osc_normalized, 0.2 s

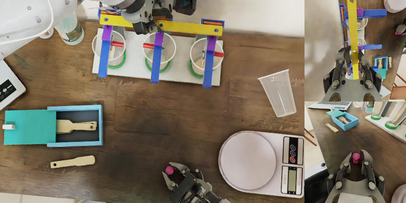R 222 -43 38, 52 79 -31, 84 -54 3, 21. L 522 27 230, 0 -44 -90, -100 0 0, 20. Camera 227 -1 1007, 16 2 -99, 14 -99 0

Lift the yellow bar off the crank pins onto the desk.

[0.000, 0.000, -0.026, 0.000, 0.000, 0.000, 1.00, -0.001, 0.001, 0.033, 0.000, 0.000, 0.000, 1.00]
